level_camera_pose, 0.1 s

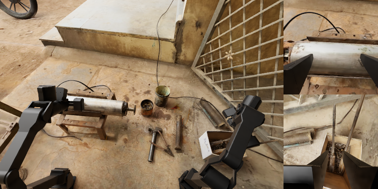R 486 631 272, 47 88 9, 17 1 -99, 26. L -365 591 420, 3 66 75, 100 0 -4, 86. Camera 863, 1 78 62, 100 -1 0
R622658318547588509517501401026 L409648355503566575600500496086

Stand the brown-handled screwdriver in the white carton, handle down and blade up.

done
